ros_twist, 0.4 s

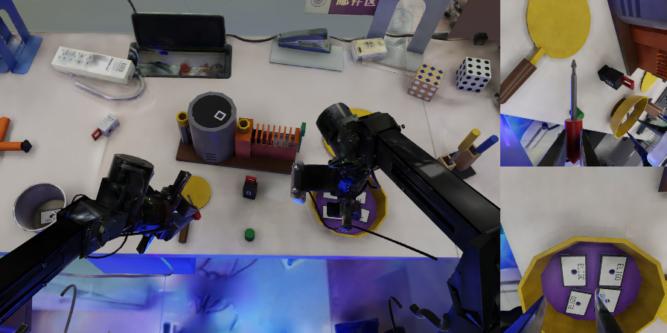R 318 -177 78, -1 0 -100, 99 -11 -1, 42. L 292 102 98, 33 -53 -78, 59 -53 61, 15. Camera -11 8 840, 47 -2 -88, -2 -100 1

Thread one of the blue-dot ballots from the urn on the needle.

right_twist: {linear: {x: 0.000, y: -0.001, z: 0.000}, angular: {x: 0.00, y: 0.00, z: 0.00}}
right_gripper: {position: 0.043}
left_twist: {linear: {x: -0.018, y: -0.037, z: 0.007}, angular: {x: -0.01, y: -0.53, z: -0.47}}
left_gripper: {position: 0.000}
